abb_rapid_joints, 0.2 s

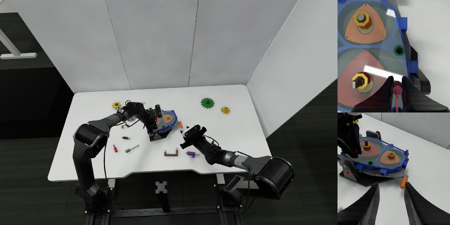R joints 42 76 -19 21 -26 -24, 276 -116 160, 77 47 -44, 57 -81 12, 31. L joints -30 112 -78 -18 46 58, 347 43 88, 8 -34 -94, -98 -22 0, 10. Camera -154 -43 970, 56 1 -83, -2 -100 -2
T_ROB_R: MoveAbsJ [41.5,76.2,-19.0,20.7,-25.6,-24.5], vmax, fine, tool0;
T_ROB_R: g_MoveTo 30.9;
T_ROB_L: MoveAbsJ [-30.3,112.2,-78.4,-18.4,46.0,58.4], vmax, fine, tool0;
T_ROB_L: g_MoveTo 10.1;

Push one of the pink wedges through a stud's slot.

T_ROB_R: g_MoveTo 30.7;
T_ROB_L: MoveAbsJ [-29.7,111.0,-76.4,-19.3,44.9,59.5], vmax, fine, tool0;
T_ROB_L: g_MoveTo 0.0;
